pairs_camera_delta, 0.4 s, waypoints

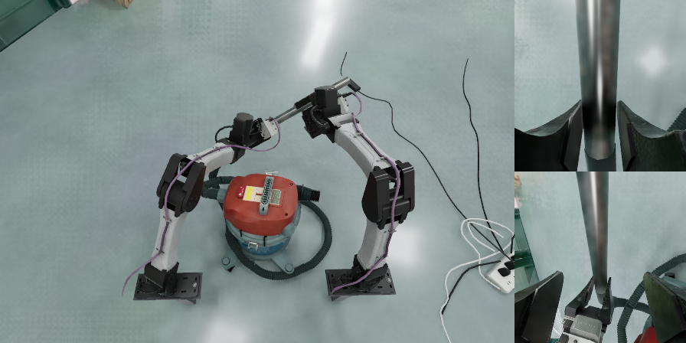R 164 -202 974, -9 -38 92, 48 79 37, 86. L -1 -159 1090, 49 -40 77, 49 86 13, 35. Camera 1260, -1 -53 -85

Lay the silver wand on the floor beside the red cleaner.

R: position x=-12 y=-28 z=+44 rotation rx=+2.7 ry=+4.9 rz=+0.5 grip=+1 | L: position x=+0 y=+1 z=+2 rotation rx=-0.2 ry=-0.4 rz=-0.1 grip=-35
